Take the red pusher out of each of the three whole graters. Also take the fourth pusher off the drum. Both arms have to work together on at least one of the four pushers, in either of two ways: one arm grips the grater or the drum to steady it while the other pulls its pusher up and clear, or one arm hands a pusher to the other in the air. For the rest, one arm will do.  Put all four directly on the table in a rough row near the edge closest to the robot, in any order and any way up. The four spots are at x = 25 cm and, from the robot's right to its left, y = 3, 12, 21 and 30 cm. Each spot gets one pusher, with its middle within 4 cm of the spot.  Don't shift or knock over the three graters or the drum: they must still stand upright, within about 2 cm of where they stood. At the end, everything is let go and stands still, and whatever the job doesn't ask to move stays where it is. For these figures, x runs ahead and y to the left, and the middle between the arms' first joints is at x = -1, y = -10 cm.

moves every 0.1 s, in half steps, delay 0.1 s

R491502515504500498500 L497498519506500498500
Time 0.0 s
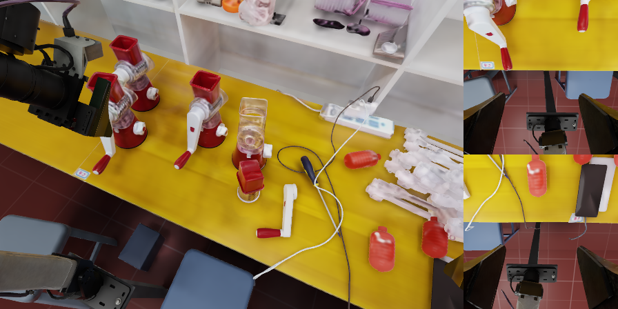C560 R590600256520587546592500460087 L428601328521587545591500459087

R484502529507498497500 L497496538512498497500
R451510558516492496500 L488498579523496492500
R424512578524488494500 L477500614530492489500
R395514595528482495500 L465506647538488486500
R385508607534480492500 L464502667544486486500
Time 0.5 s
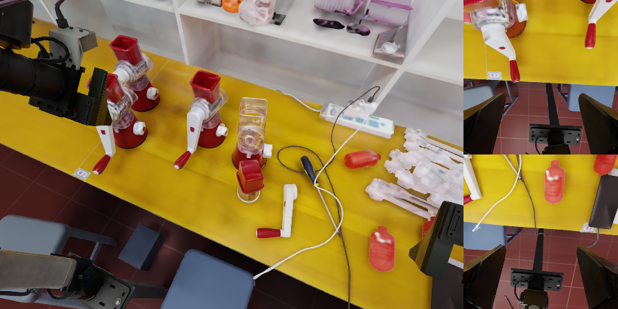C560 R580606265514586550595502470087 L424602338520582553593501464087

R383508614536480493500 L465502673546488485500
R382512617537480495500 L464498676548488484500
R383512619537482495500 L466500660539488485500
R380512622538480497500 L468502644534490488500
R378516628536478498500 L478496607524494490500
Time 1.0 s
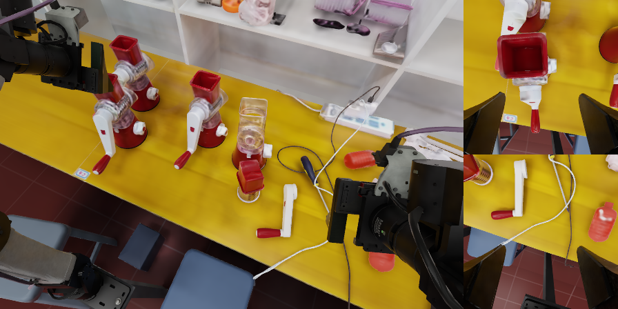C560 R551613284502577564600502494087 L415608366517570570597502474087

R378524628533478497500 L485488578517498493500
R377524626532478498500 L495470550515500494500
R376524622532478498500 L501464532515502494500
R385524614526484500500 L501468519513502495500
R393518606522490500500 L503476516510502493500
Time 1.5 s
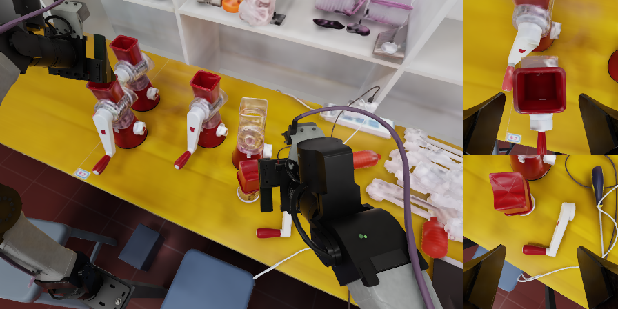C560 R525624304489570571599501515087 L412611377516567572597502477087

R419498586520496500500 L500476515511500495500
R442478568520500500500 L500476515511500495500
R471466545517504504500 L501478513509500496500
R488462533515506505500 L502482510507500497500
R495468524512506503500 L500488506
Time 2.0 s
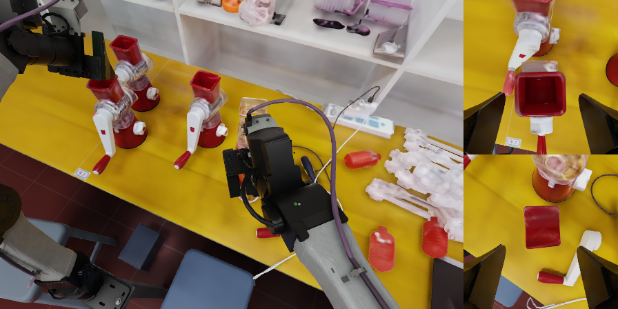C560 R511630314485567572598499521087 L412609378518564575597501476087

R496474521510506502500 L501496502
R495476519510506502500
R495476519510506502500
R495480515509504501500
R496488510505502502500
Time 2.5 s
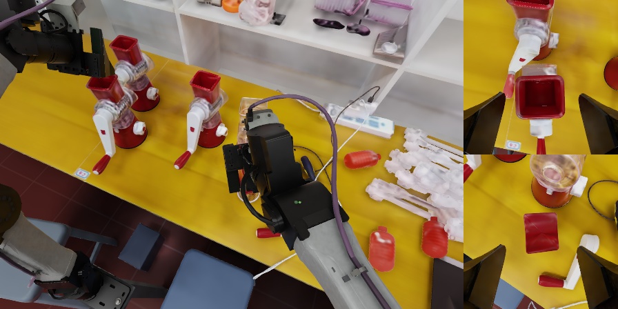C560 R511627316486565575598499519087 L413608379518563576597500476087

R496496506
hold
hold
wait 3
R499508503504490500495 L498510505498496501500
R497516508507480501495 L497520512498490501500
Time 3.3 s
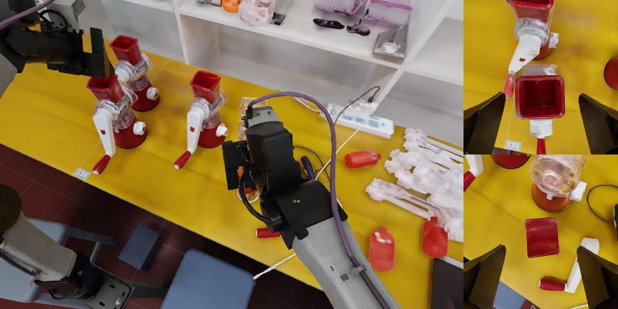C560 R511626318486563577598499518085 L413608379518563576597500476087

R499548513504476500494 L499536513498490501500
R503580512502476499500 L499554513499492503500
R508590514499484498500 L497572503494494502500
R505594513497490497500 L500570496494496502500
R501580508495492498500 L501536497
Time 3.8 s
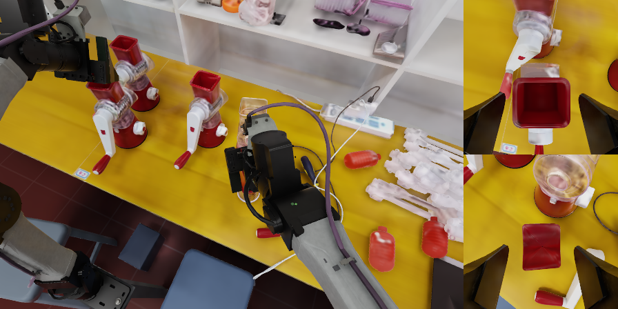C560 R510638321481562576597499525080 L412618380517565574598498479087

R501566502495492498500 L500510500
R504544498497492499500 L500490500506498504500
R505530496497494499500 L501492497
R508524492495494498495 L500494496503498503495
R507524491495494498495 L500496494502498504495
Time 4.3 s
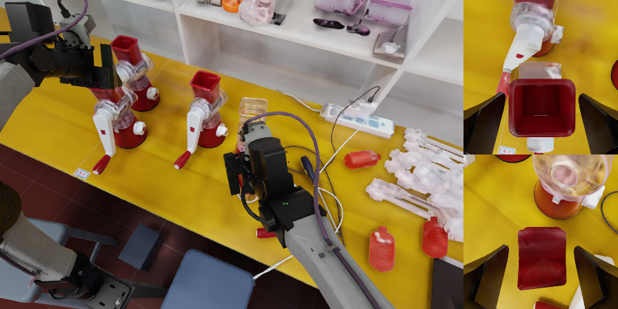C560 R510643322480561576597499526079 L412620380517565574598498479086

R509526490495494498493 L501496493502498504493
R509526490495494498493 L503496492501500502493
R509524490495496498493 L504496494501500502493
R506514493495496498493 L501496497500500500493
R500506496497498499493 L500500500500500500493
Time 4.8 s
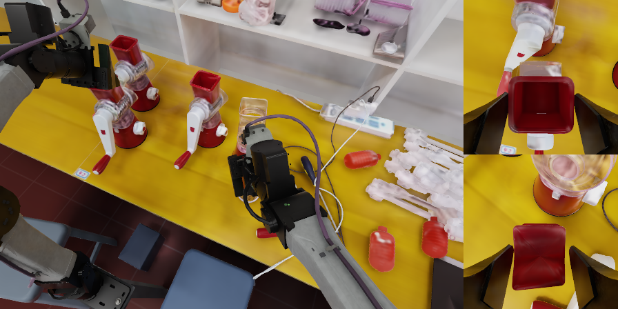C560 R511645321479563575596499528067 L412619379515564575598500480074

R499504498497498499493 L500502500500500500493
R501504497497500499493 L500502500500500500493
R501504497497500499493 L500502500500500500495
R501502497500500500493 L500502500500500500495
R501500497500500500493 L500502500500500500506
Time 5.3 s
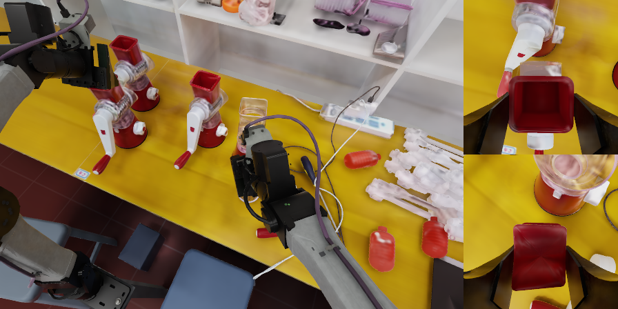C560 R510646321478563574596499529054 L412619379515564575598500480071

R501502497500500500493
R501500497500502500493
R501500497500500500495
R501500497500500500495
R501500497500500500506
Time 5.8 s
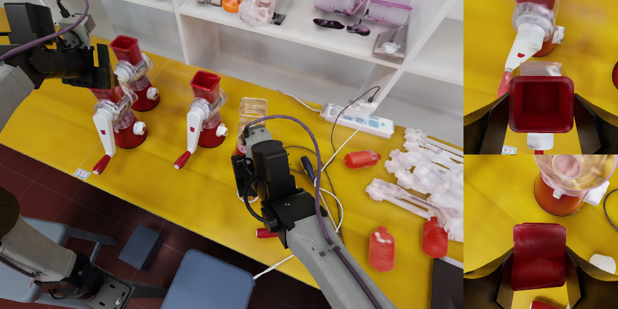C560 R510646321478563574596499529052 L412619379515564575598500480071

hold
hold
hold
hold
hold
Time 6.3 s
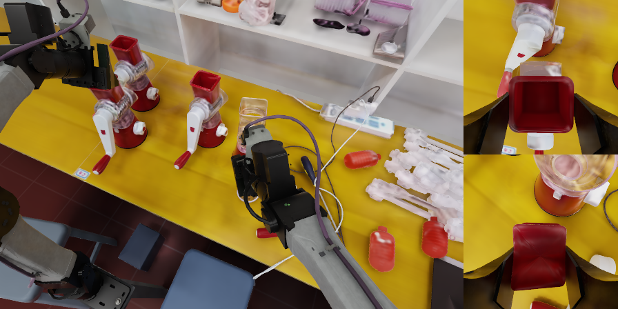C560 R510646321478563575596499529052 L412619379515564575598500480071

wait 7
R501494493496500500500 L500494494496500500500
R503488488493500499500 L501486487493500499500
R505466485495500498500 L501460482491500499500
R505444485 L500436478491500499500
R501430493 L500416480
R497420503507500501500 L500422480491500499500
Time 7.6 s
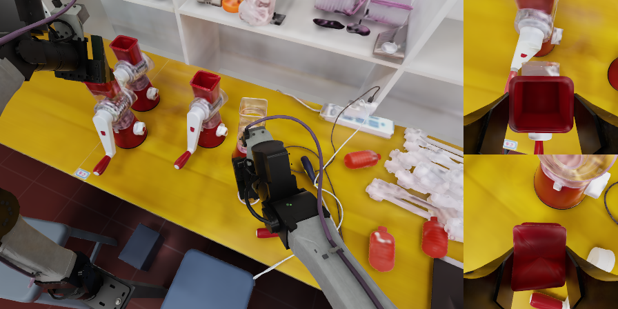C560 R512645318479568570596499529052 L412607378515562577598501480071

R494422511513500505500 L501450487491500499500
R494430516516500506500 L501472491489500500500
R491434519516500506500 L501502491487500499500
R491436521516500506500 L500514496487500499500
R490434524518500506500 L500522496487500499500
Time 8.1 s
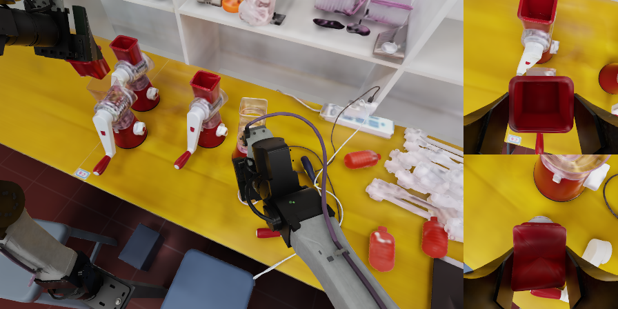C560 R512644316480570569596499529052 L412596377515561578598501480071

R491432525518500507500 L500518500489500500500
R490440524518500506500 L501514502493500499500
R494458516513500505500 L499512503494500500500
R496480510508502503500 L500510500
R497494508 L500508500
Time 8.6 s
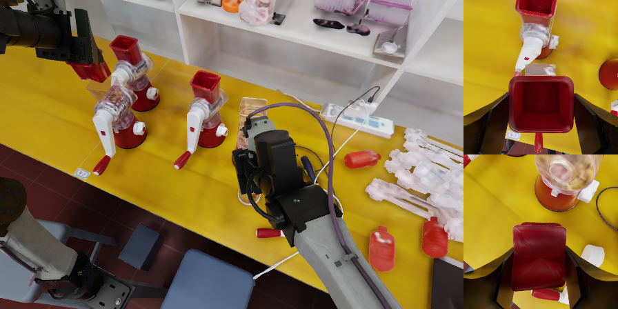C560 R511636319478565573596499529052 L412597377515563576598500480071

R496500506
R496500506
R497502503
R499504503
R498506501
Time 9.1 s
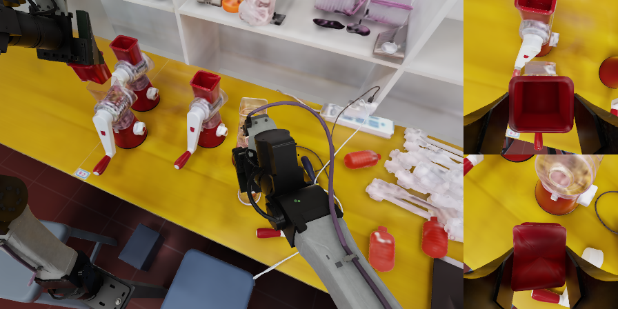C560 R511635320478563574596499529052 L412598377515565575598500481071

R500506500
R500506500
R502506499
R502506499
R502506499
R498500490497504499504 L499488492502502499504
R495496483497510499500 L497476484
R468502466497530499500 L501474450508502499500
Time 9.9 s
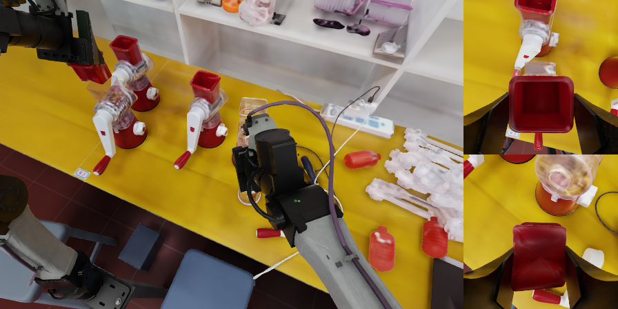C560 R511635320478563575596500528052 L412598376515565575598500481071

R437508448499548498500 L502476419513500499500
R403534439498562496500 L512506380518500497500
R393560443496574495500 L521506370531502496500
R399588462492582492500 L529528375535502496500
R410612477490584487500 L531544394537502495500
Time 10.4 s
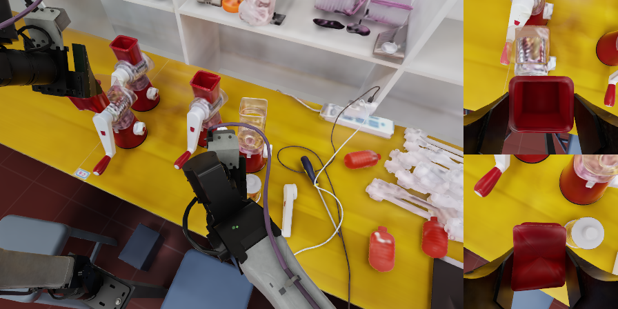C560 R488636311495561579600502504052 L414605354516564575598500480071

R427618481489572483500 L530570416534500494500
R440608482490560482500 L526586428534500494500
R457592486493540483500 L523596447533500495500
R466582491496524484500 L520598461534498492500
R492584486495514483500 L515590483530498494500
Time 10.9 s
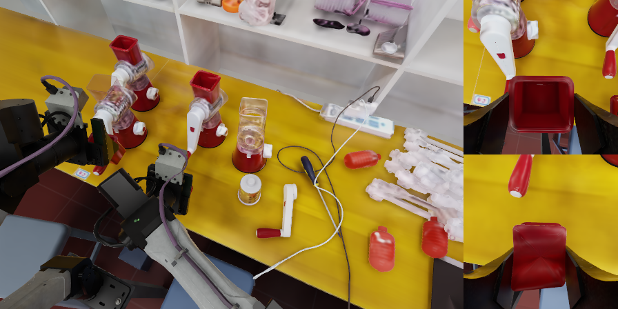C560 R462652313518562576596506473052 L421628332520556581597500476071

R505584487494508481500 L510582498524496494500
R523580482491506480500 L506562515522496495500
R527578482491506478500 L506550519520496496500
R527570482491504478500 L502540521520498496500
R524558485493504479500 L502538521517498495500
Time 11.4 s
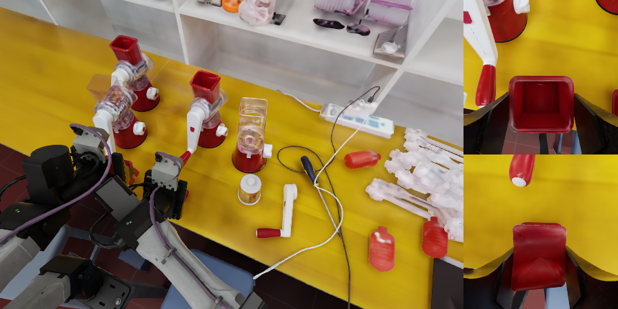C560 R460659312520563575595506469052 L423649328521552583597501475071

R524552485494502481500 L501536517516498496500
R524552485494502481500 L501540513514498496500
R523550484493502479500 L497534512514500496500
R521538487495502483500 L492528512512500497500
R519534488496502484500 L487514514512500497500
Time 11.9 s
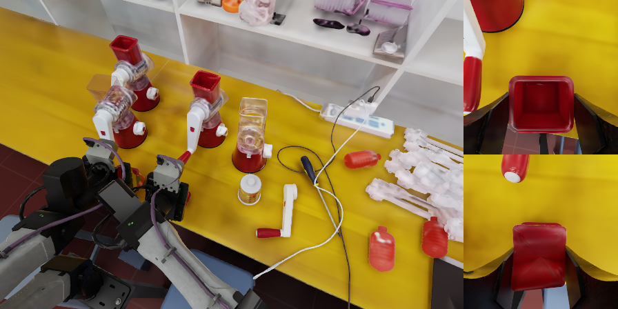C560 R460662312522562575595504469052 L423660328521552583597501475071

R516532487494500485500 L479508513509498496500
R512526488493500490500 L487500510507500497500
R509516492494500492500 L495498504508504499500
R508506494496500495500 L503498501508506499500
R506500498 L503498501508506499500
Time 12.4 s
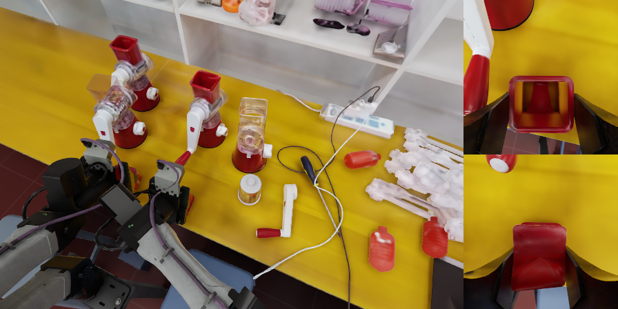C560 R463667311527563573595497468052 L420662330519551584598500478071

R500494500 L502500499506504500500
R498494501 L501502497506504498500
R498492501
R497492503
R496494502
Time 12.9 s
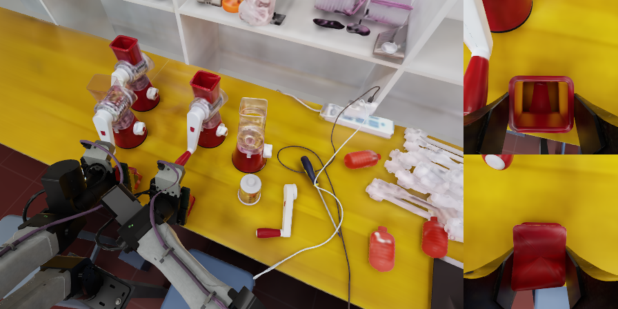C560 R463667311527563573595496468052 L420662330520549585597500477071

R499494503
R497494503
R497494503
R497494503
R497496503
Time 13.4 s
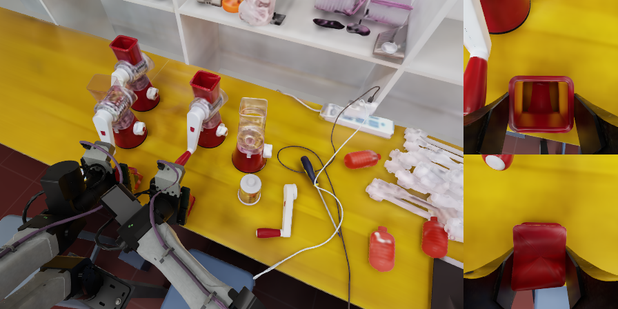C560 R463666311527563573595497468052 L421662330521549585597500476071

hold
hold
hold
R500502500500500500521 L498500501498498501514
R500502500500500500521 L498500501498500501511
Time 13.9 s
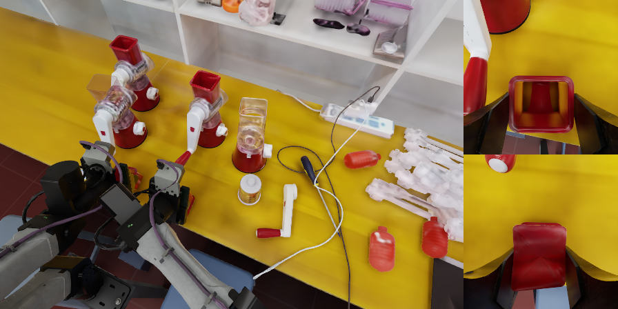C560 R462666311527563573595497468057 L421662330521548585597500476073

R502502499500500500515 L498500501500498500507
hold
hold
hold
hold
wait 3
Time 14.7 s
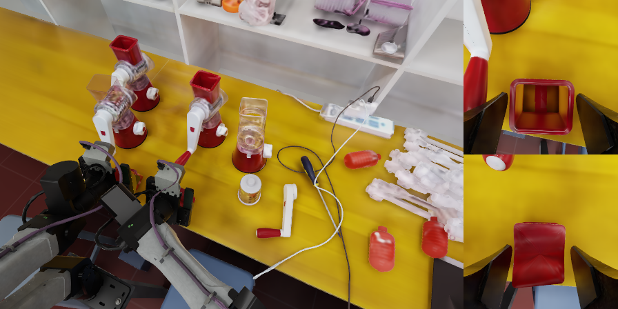C560 R463667310527563573595496468072 L420662330521548585597500476081

R498494501
R496494502
R496492502
R497492503
R496492502
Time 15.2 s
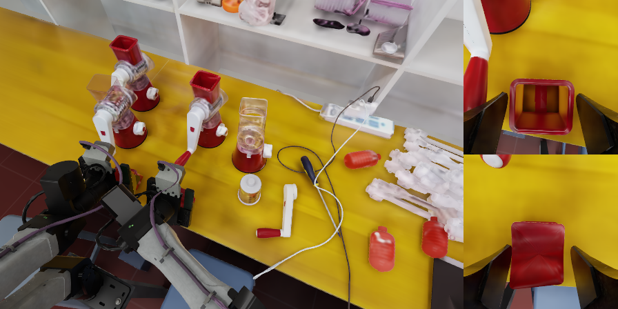C560 R463667310527563573595496468072 L420662330521548585597500476081

R498492501
R498492501
R498492501
R498494501
R502482499499500498500 L501492497496500502500
R507472495497500497500 L500484496492500501500
R504452498 L498468496492500501500
R502442499499500498500 L499452498492502501500
R503438501503498501500 L501426502492502501500
